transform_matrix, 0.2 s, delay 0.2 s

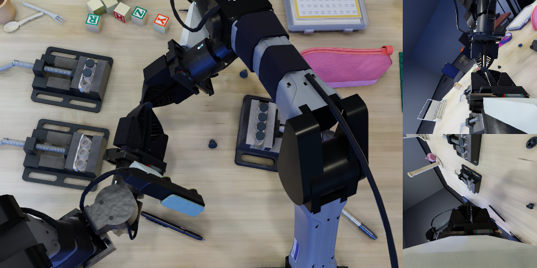R 322 43 162, -29 75 -60, -12 -65 -75, 11. L 298 41 167, 98 -19 1, -12 -65 -75, 15. Camera 8 -2 859, 33 -7 -94, -1 -100 7
right matrix: 0.949 -0.120 -0.291 0.322 0.147 -0.648 0.747 0.043 -0.278 -0.752 -0.598 0.162; gripper: 0.011
left matrix: -0.149 -0.123 0.981 0.298 -0.737 -0.648 -0.193 0.041 0.660 -0.751 0.006 0.167; gripper: 0.015

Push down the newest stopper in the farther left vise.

right gripper: 0.032
left matrix: -0.146 -0.126 0.981 0.298 -0.735 -0.650 -0.193 0.041 0.662 -0.750 0.003 0.167; gripper: 0.009
